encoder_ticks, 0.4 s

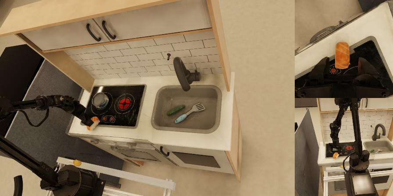R joints 26 17 38 5 33 48, 232 117 126, 0 1 -100, 45 89 1, 51. Camera 24 -500 767, 39 46 -80, 25 -88 -40
2338,2241,2481,2101,2419,2593,51

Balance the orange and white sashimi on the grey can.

2346,2331,2480,2109,2335,2592,52
